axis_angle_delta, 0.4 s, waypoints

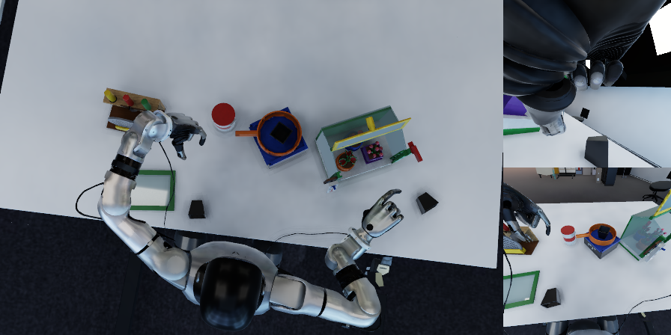R 269 -364 82, 56 -56 -61, -61 22 -76, 54, tips -16 -63 136, -16 -131 132, 0 -81 80, 14 -82 76, 29 -85 72. L 289 161 155, -59 -22 -78, 75 -49 -43, 53, tips -11 60 137, -13 126 133, -1 80 80, 14 84 74, 31 84 74. Camera 85 -33 1461, 14 3 -99, 20 -98 0

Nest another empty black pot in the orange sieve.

right position: 1.1 -5.1 0.0; rotation: 0.95 0.03 -0.30 35.7; gripper: 6.3; thumb: 0.0 0.1 0.0; index: 0.0 -0.2 0.0
left position: -0.2 -0.1 0.0; rotation: -0.91 0.40 0.11 1.3; gripper: 5.8; thumb: 0.0 0.0 0.0; index: 0.0 0.0 0.0; ring: 0.0 0.0 0.0
